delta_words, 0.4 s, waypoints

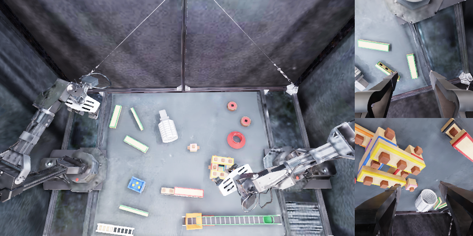R 163 919 138, -36 91 23, -81 -18 -56, 55. L -383 820 373, -1 100 -1, -94 -1 34, 55. Camera 1056, -2 92 40, 100 2 0

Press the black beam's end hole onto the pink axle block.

R left 38 down 9 near 35 tipaway 7 ccw 27 tipleft 1 open 1 L tipaway 0 open 1
